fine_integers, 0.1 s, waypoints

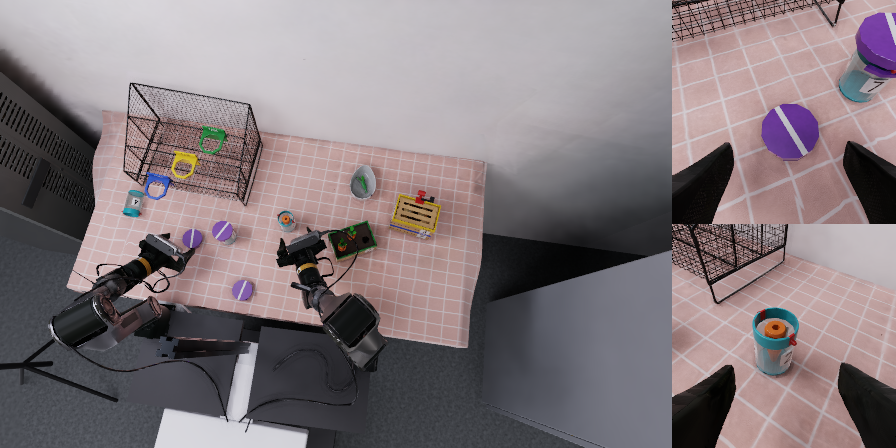R 282 -58 89, 76 40 -51, 51 -86 9, 76. L 215 285 60, 65 -27 -71, -39 -92 -1, 84. Camera -6 -209 1212, 29 4 -96, 14 -99 1
28232,-5815,8917,-24702,-7442,-14486,7614,21524,28531,6007,27177,-5533,11294,8422

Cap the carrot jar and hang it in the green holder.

28218,-4405,6778,-24292,-6031,-14489,7610,21385,28402,5788,27118,-5382,11301,8410
